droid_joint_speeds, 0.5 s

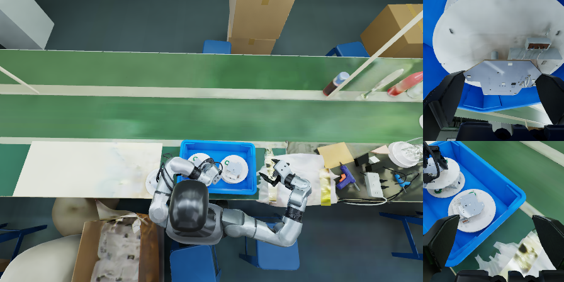R joints 25 -78 -51 3 50 22 78, 226 -303 228, 54 60 -59, 73 -68 -2, 82. L joints -110 9 -103 -14 0 77 -81, 235 5 92, 25 33 -91, -76 65 2, 76. Camera 50 -43 1041, 33 0 -94, 6 -100 2

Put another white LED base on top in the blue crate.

[0.00, 0.00, 0.00, 0.00, 0.00, 0.00, 0.00, 0.00, 0.02, -0.06, -0.06, 0.07, -0.25, -0.01, 0.28, 0.21]
